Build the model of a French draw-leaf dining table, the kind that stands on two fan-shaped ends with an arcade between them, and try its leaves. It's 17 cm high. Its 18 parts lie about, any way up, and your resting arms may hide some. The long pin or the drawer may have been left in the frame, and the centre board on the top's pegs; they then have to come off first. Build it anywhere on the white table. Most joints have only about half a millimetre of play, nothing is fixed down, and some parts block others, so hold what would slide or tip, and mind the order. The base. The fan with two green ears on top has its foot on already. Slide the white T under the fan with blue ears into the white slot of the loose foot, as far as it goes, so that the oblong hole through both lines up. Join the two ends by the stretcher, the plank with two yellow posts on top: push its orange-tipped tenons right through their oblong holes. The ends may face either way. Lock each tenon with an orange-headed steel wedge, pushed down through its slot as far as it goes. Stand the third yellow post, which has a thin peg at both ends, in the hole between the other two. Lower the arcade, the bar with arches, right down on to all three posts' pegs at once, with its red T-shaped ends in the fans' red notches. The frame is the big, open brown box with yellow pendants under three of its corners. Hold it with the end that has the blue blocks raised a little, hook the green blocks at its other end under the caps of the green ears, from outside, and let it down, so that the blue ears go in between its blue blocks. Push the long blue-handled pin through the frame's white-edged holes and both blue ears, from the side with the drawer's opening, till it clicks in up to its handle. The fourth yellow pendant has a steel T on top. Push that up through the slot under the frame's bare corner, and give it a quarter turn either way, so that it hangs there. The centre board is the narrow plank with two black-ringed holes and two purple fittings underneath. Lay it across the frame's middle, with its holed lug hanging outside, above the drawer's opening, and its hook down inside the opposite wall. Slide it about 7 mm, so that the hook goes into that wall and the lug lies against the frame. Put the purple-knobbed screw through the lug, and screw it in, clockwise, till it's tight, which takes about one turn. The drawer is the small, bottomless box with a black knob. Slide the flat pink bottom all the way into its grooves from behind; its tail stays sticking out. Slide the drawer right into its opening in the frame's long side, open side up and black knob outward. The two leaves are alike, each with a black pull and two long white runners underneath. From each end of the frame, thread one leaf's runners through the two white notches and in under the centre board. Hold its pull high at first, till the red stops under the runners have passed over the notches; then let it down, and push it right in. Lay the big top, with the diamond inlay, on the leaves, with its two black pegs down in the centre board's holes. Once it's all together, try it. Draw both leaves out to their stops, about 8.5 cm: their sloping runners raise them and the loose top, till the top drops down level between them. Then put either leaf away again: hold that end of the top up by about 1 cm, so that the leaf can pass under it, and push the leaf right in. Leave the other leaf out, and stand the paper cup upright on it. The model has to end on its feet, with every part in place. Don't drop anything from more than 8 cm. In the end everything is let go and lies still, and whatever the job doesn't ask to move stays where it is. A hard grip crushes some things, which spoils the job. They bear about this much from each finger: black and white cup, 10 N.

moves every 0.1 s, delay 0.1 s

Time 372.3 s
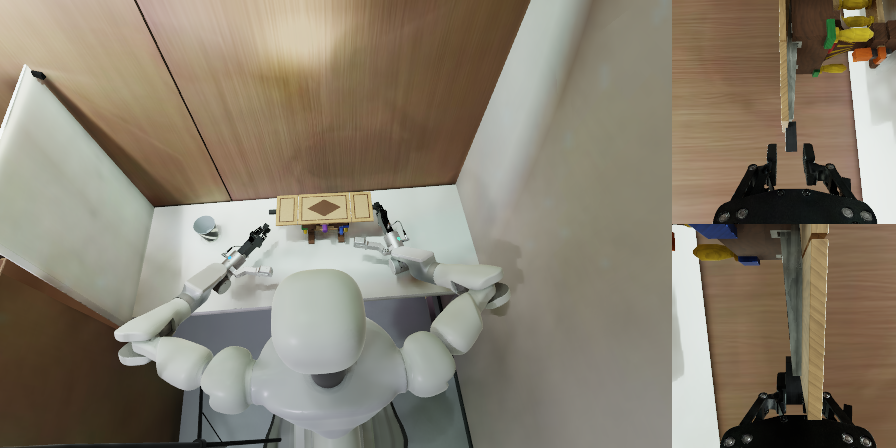C559 R531789441470500595499400500014e596738335 L428789417559500580499600501024e366743303

L520501485499495499500
L522501488499496499500
L527501490500493500500
L539501486499494500500
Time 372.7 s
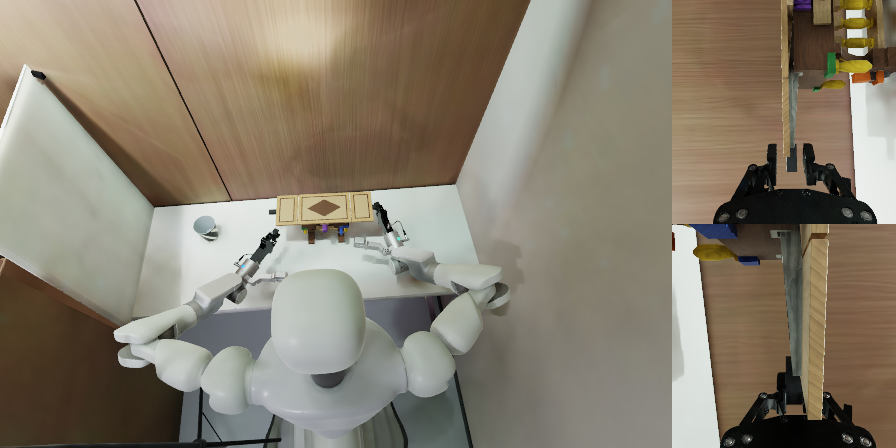C559 R531789441470500595499400500014e596738335 L440789411550499587499600501024e366744301

L527501490499496500500
L526500490500496499500e507514507
L530500490500493499500e512519512
L539501485499493499500
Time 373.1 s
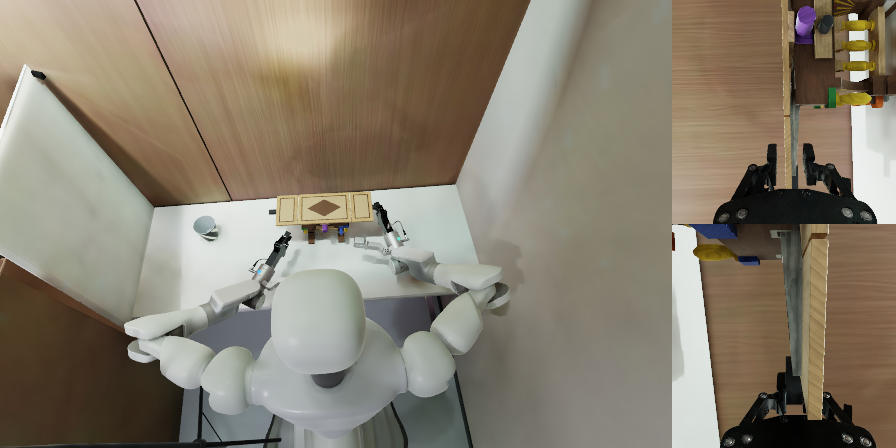C559 R531789441470500595499400500014e596738335 L451789408541499591499600501024e369748306

L527501490499496499500
L528501495499496499500
L531501499499494500500
L542500497499495499500
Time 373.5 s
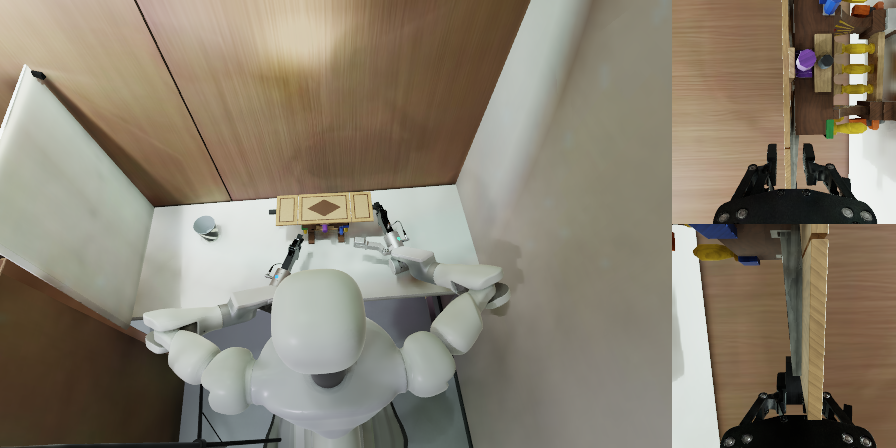C559 R531789441470500595499400500014e596738335 L462789406533500594499600501024e375754313

L527500498500496499500
L526501502500497499500
L525502507499496500500
L529500506499497500500
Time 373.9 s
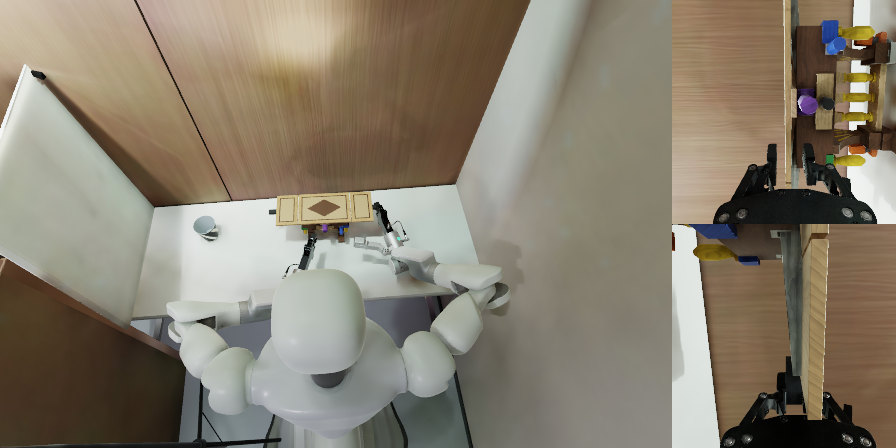C559 R531789441470500595499400500014e596738335 L475788406527499596499600501024e385761321

L522501506
L516501504500498500500e517512505
L511502505e514511502
L510503505
